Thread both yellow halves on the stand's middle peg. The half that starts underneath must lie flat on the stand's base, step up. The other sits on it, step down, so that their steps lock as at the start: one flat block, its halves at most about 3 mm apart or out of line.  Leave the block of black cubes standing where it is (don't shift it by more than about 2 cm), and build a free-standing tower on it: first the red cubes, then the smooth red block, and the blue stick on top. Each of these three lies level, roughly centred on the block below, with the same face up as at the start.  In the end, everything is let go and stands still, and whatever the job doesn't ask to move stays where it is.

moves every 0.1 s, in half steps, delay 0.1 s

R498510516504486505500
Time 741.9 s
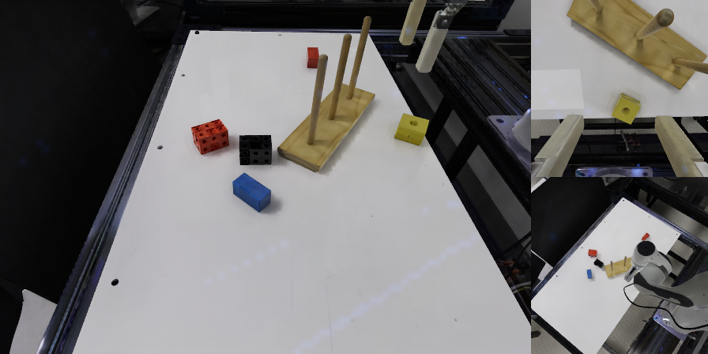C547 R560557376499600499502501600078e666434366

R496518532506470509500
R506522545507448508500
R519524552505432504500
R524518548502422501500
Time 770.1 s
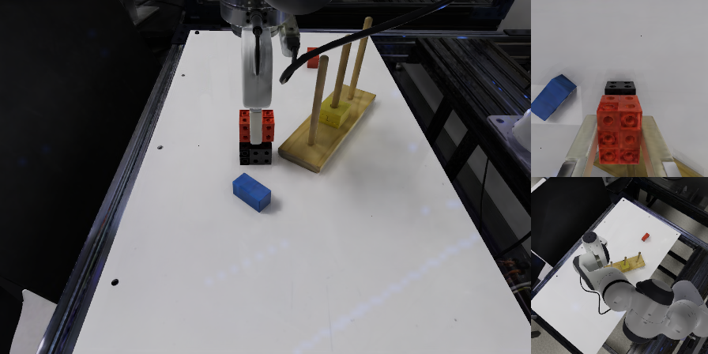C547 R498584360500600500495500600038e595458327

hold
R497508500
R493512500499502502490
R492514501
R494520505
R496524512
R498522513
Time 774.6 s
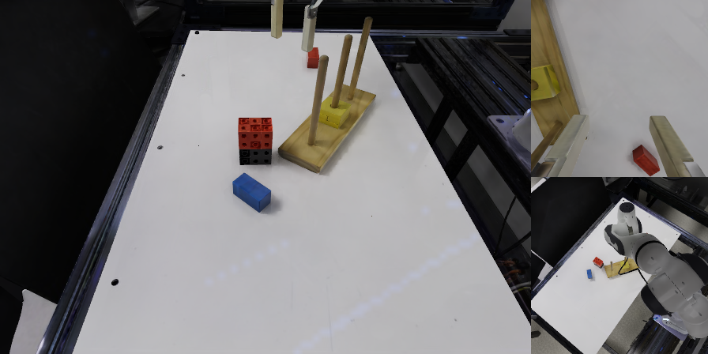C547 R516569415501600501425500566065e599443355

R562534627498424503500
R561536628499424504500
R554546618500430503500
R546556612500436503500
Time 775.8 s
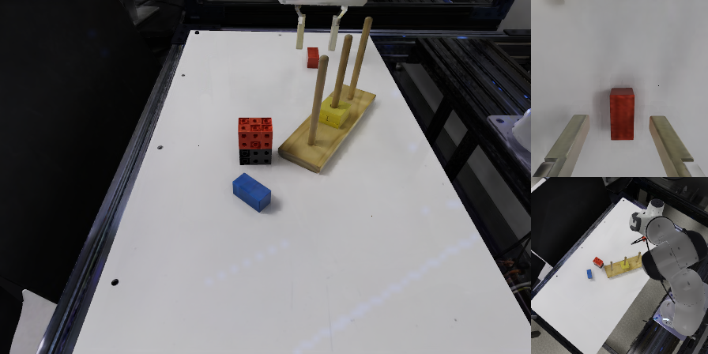C547 R534590452501600498400501506065e586451377

R495494504
R498496503
hold
hold
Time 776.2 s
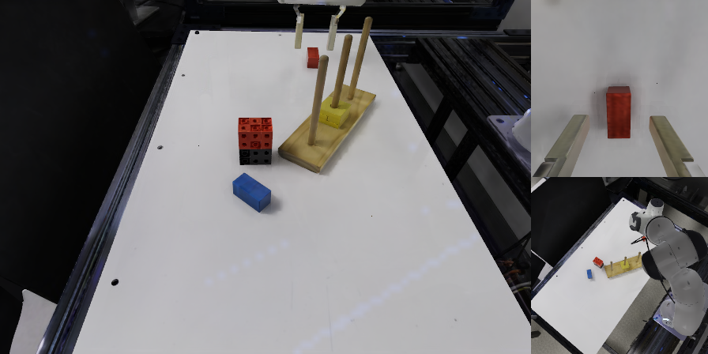C547 R533590453500600499400500506065e586451378

hold
R503496500
R503496500
R503496500
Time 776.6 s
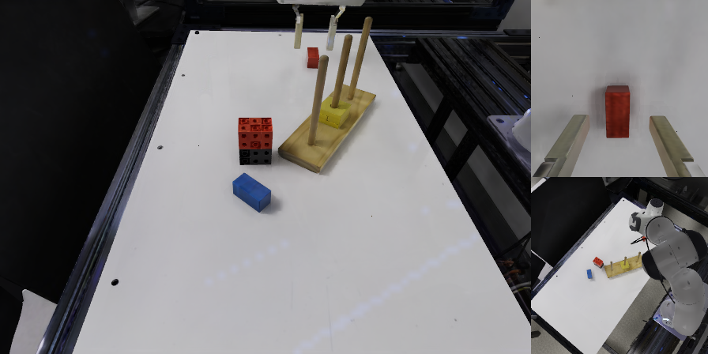C547 R533590453501600500400501505065e586451378

R501496498
R501496496
R501496496
R501498496
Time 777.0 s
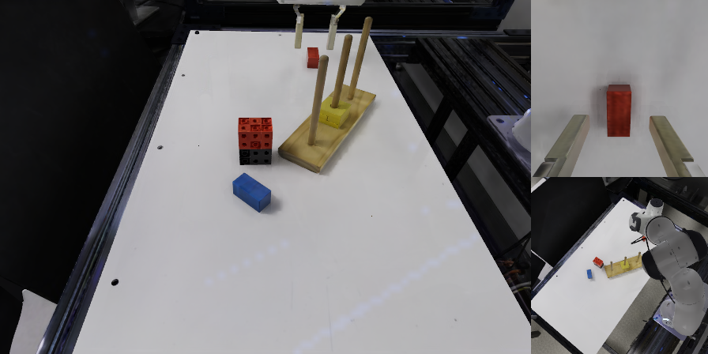C547 R533590453501600500400501504065e586451378

R501498496
R502500497
R502500497
R502502497
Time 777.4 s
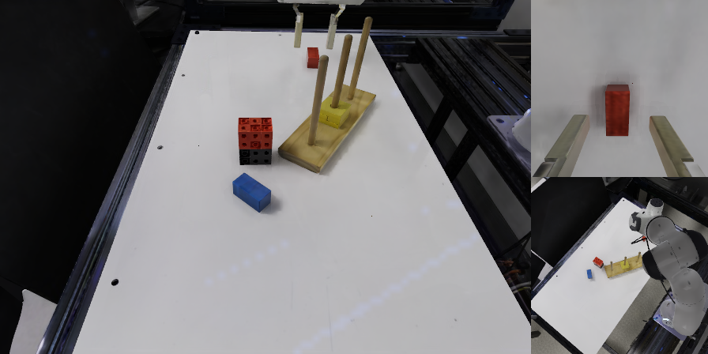C547 R532589453501600500400501504065e586450378

R502502497
R500514500500504503500
R498524503502506504500
R496524505502506504500
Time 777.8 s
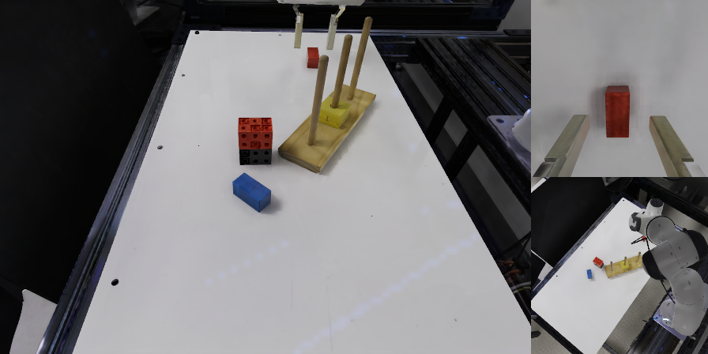C547 R533590453501600500400501505065e586451378

R496530505502504504500
R496532502
R496534502
R495530504
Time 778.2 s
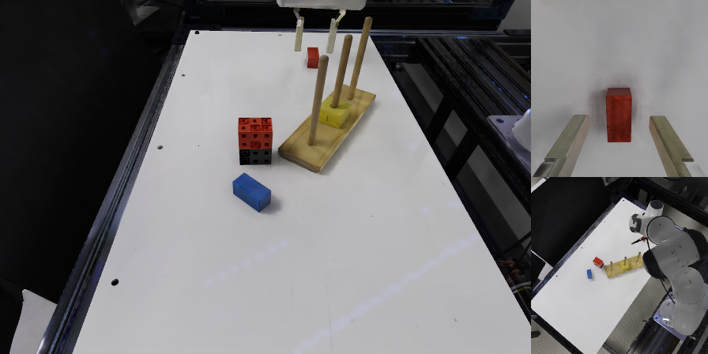C547 R533592453500600500400500506065e586451379

R495532506500500500500
R497534508
R496534509
R496536509
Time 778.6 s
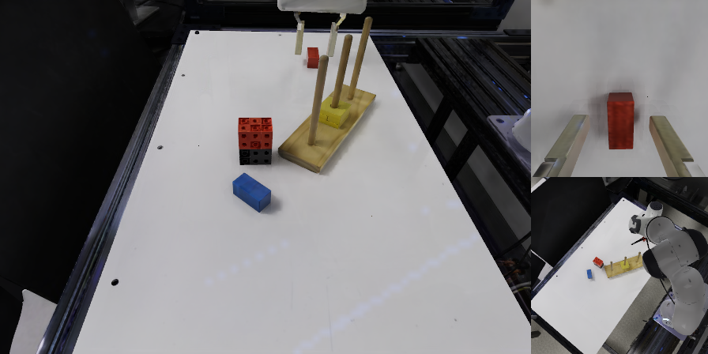C547 R534593452500600500400500506065e586451379

R496534509500498500500
R494530511
R492526511
R490522513
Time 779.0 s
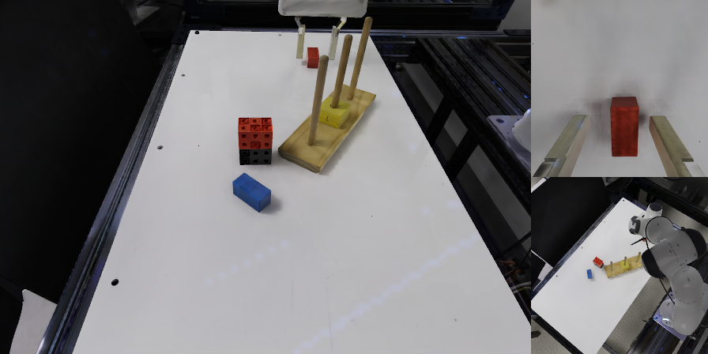C547 R534595451502600499400502506065e585452380

R488520513
R489518514
R490514513
R493508510
